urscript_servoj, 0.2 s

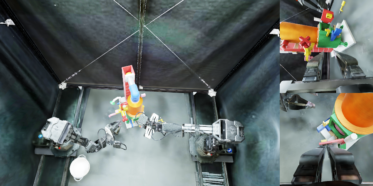R joints -9 -3 30 -23 28 28, 101 -43 139, 27 54 -80, 93 -35 8, 0. L joints -13 13 55 111 70 -83, 117 105 115, 75 -63 -18, -29 -7 -96, 32. Camera -207 7 1226, 44 -2 -90, 4 -100 4
servoj([-0.1591, -0.0473, 0.5242, -0.3940, 0.4809, 0.4822]) # right
rq_move(255) # right
servoj([-0.2332, 0.2203, 0.9529, 1.9325, 1.2210, -1.4486]) # left
rq_move(123) # left

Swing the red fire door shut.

servoj([-0.1642, 0.0155, 0.4503, -0.3690, 0.4808, 0.4644]) # right
